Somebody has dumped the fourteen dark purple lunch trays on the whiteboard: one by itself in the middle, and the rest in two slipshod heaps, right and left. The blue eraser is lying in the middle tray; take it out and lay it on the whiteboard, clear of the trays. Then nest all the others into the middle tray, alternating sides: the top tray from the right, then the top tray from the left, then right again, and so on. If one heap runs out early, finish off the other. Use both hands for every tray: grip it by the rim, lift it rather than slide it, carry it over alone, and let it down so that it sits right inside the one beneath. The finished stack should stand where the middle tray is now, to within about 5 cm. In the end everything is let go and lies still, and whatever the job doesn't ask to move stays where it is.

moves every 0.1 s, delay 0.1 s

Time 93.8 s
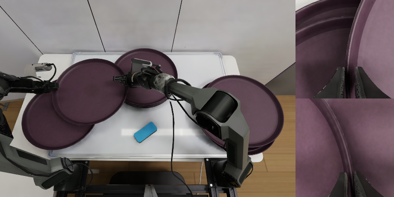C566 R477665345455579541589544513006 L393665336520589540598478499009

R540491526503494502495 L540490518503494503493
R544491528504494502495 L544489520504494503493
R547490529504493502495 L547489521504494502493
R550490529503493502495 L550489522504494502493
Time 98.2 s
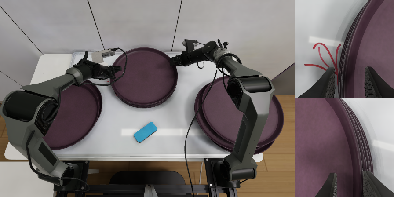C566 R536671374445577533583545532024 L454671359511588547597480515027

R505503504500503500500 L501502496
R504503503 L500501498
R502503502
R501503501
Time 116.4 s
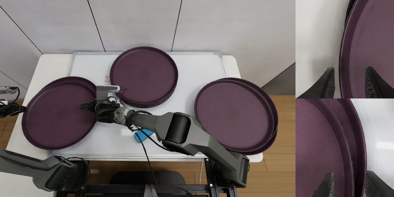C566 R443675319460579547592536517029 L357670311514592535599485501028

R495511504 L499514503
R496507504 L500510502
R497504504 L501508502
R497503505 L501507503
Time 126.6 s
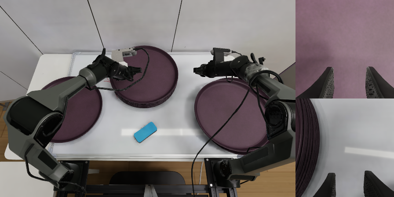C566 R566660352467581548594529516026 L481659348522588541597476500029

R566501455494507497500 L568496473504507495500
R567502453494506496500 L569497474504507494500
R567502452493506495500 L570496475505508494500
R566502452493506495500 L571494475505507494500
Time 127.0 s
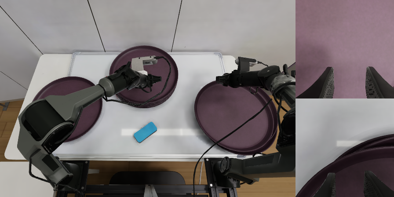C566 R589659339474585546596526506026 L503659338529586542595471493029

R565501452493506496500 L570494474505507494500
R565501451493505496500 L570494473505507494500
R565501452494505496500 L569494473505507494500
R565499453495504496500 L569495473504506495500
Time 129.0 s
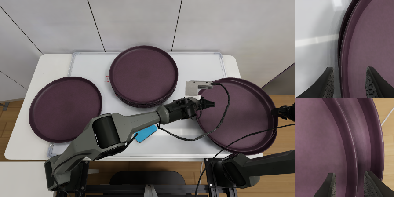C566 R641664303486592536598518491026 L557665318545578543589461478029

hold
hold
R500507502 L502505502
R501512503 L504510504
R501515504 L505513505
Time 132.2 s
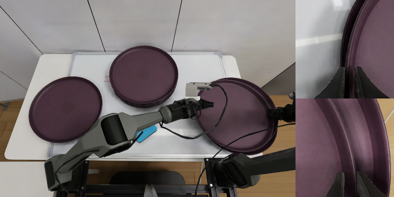C566 R641673305486592536598519490011 L559672320545579543589461479008

R499462501 L498460500501500501494
R492459506502500501490 L490456505
R484463510503500501490 L482458509503500501494
R470473518503500501490 L468469517504500501494
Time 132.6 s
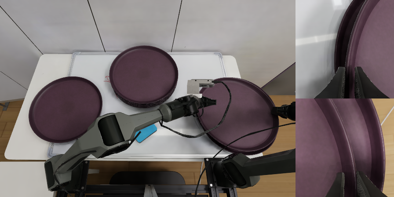C566 R641664305486592536598518490011 L558665320544579542590461479008

R459481525503500501490 L457478524503500501494
R447488530 L448485530503501501494
R442492533503501501490 L443489535503502501494
R439492535503502501490 L440491537504502500494
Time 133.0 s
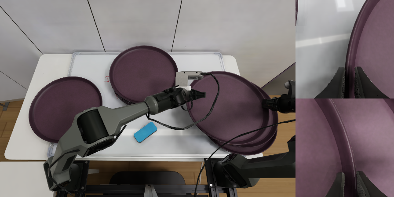C566 R627660311485592536598519491011 L544660326543579543590462479008

R438492535503502501490 L440491537504502500494
R439492535503503501490 L440491537503502500494
R440492534502503501490 L441491537503503500494
R440492533502503501490 L441493536503503500494
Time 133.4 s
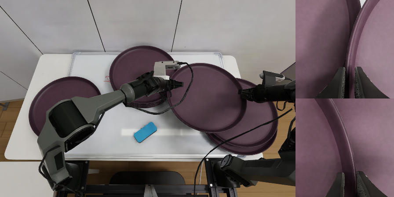C566 R603660324485592537598520490011 L521659340543579543590463478008

R442492532502503500490 L442493535503502500494
R442491532502503500490 L443492535503502500494
R442491533503503501490 L442492535503502500494
R442491535503502501490 L441492535503502500494
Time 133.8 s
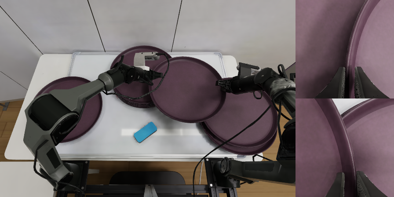C566 R586660332486592537598519489010 L503659349544579543590463477008

R440492535502502501490 L440493534
R440492535502502502490 L439493533
R439491535502502501490 L439492534502502500494
R440491535502503501490 L440492535502502500494
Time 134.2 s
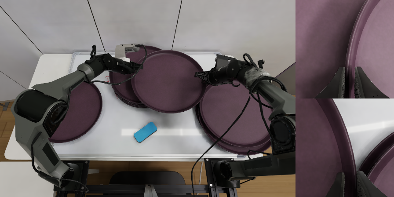C566 R565660342486592537598519489010 L483659360544579543590463476008

R441491536502503501490 L441492535502502500494
R449495531501503501490 L448496529
R456498527501503501490 L455500525
R471506519 L469508518
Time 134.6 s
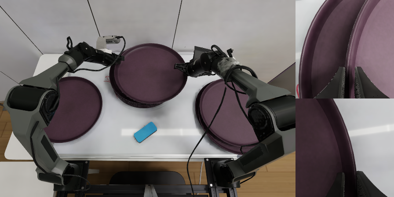C566 R545660353486591538598519489010 L463659371544579543590464475008

R482511513 L480513512
R493513509 L491515507
R498512508 L497513506
R501506507 L499505505
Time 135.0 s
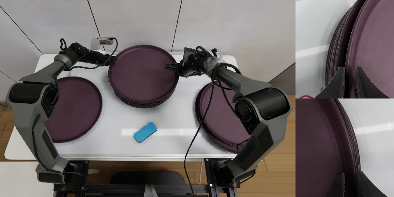C566 R538666355487592537598519489010 L456666374544579542590463475008

R501500506 L500499503
R502496505 L500496503
R502495504 L500495502
R502496504 L500495502
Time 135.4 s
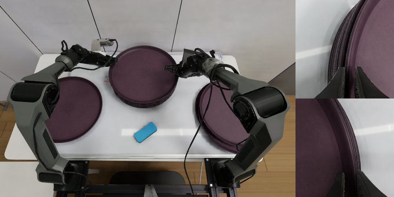C566 R538668356487592538598519489010 L456668374544579543589463475008

R502496504 L500495502
R502496504 L500496502
R501496503 L500496501
R501496503 L500496501
R501497503 L500497501
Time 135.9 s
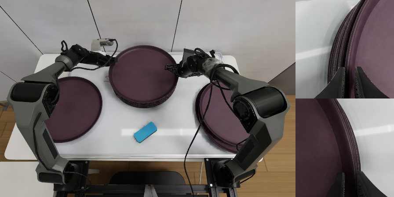C566 R538668356487591538598519489010 L456667374545578543589463475008

R501497502 L500497501
R501498502 L500498500
hold
hold
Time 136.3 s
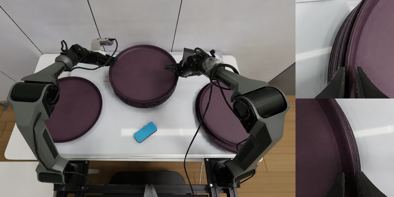C566 R538667356487591539598519489010 L456667375545578543589463475008

hold
hold
R501500500499500501520 L500499499500501501520
R501500500499500501520 L500500499500501501520
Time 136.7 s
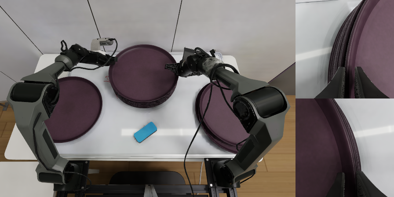C566 R539667357487591540597520487015 L456667375545578544589463475013

R500501498499499500514 L500500499500501500513
R497504494499496498500 L501503499
R496505494499496498500 L500505499
R497505494498496499500 L500504499
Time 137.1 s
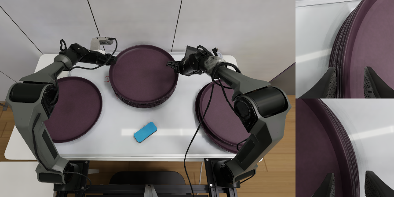C566 R540666359487590541596521484028 L456665375545578544589464473026

R497504495499497499500 L500504500
R497503496 L500504500
R498502497 L500504500
L500503500
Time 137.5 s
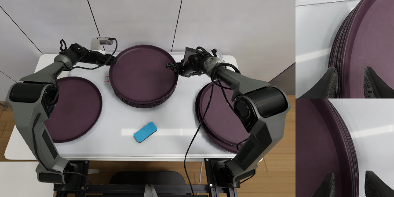C566 R539667357486591539597520487028 L456666375545578544589463473026

hold
hold
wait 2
R501490499 L498491498
R501481497 L497482496
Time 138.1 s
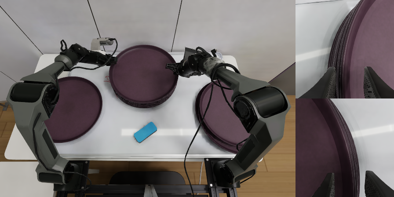C566 R539667357486591539597520487028 L457666375545578543589463473026

R494475492 L489475492
R485472489 L480469488
R465478483501500501500 L461475481501499502500
R449485478 L446485473500499503500
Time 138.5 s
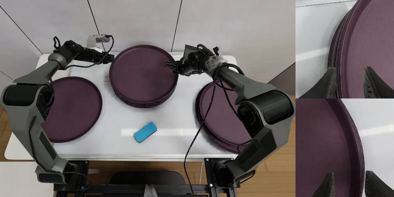C566 R534659353486591540597521487028 L451658372546577543589462473026

R436492474503499502500 L434496467500499505500
R430496473504499502500 L430500465500499506500
R429497474505500503500 L430500464501500506500
R427498475506500504500 L431500464501500507500
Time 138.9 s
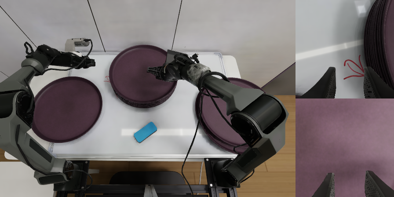C566 R515657344484589542597522490028 L430657363541580545591467475026

R427499476507500504500 L431500463501500507500
R427500476508500504500 L431500463501500508500
R427499476508500504500 L430500463501500508500
R428499475508500504500 L430501462501500509500
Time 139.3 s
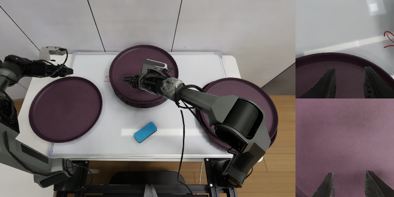C566 R490656335479585549596528493028 L406656352534582547594474477026

R429500475508500503500 L431501462500500509500
R431500475507501503500 L431501461500500508500
R432504475507501502500 L432503462500501507500
R434508475506501501500 L432505464500501507500
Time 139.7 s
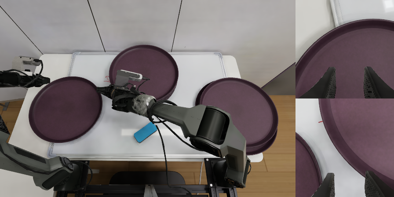C566 R464656325473579556594534497028 L381656340526583549596483478026

R447521481505501500500 L442516470499501506500
R461532486504501500500 L453525474499501504500
R480544495503502499500 L471537483499501503500
R491550501503502499500 L484546491
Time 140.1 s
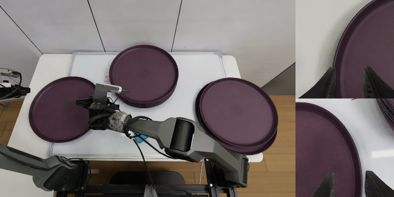C566 R446663317472576559593536499028 L362661330521585549597488479026

R496543504 L493542497
R497535503 L497536499
R498521502 L499521499
R499510502 L500511499
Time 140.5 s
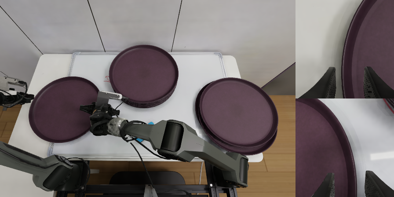C566 R445676318473575561594535498028 L359673329521585549597489477026

R499504502 L500505499
R500503501 L500504499
R500504501 L500504498
R500504501 L500504498
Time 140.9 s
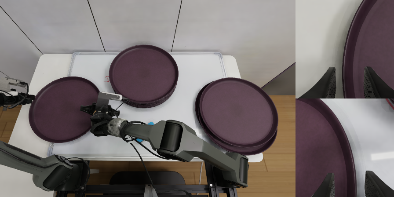C566 R445677318473574561593536498028 L359675329520585549597490477026

R500503501 L501504498
R500503501 L501503499
hold
hold
